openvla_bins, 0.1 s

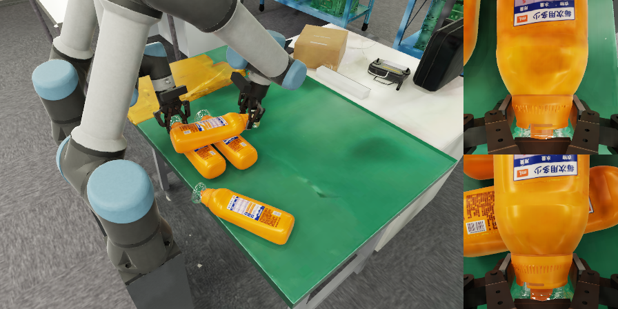R 46 -117 1121, -27 77 57, -41 -63 66, 50. L -197 -95 1192, 22 88 43, -81 41 -42, 50. Camera 801, 0 -72 -70

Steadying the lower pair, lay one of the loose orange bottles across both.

128 128 128 128 128 128 34 128 128 128 128 128 128 33
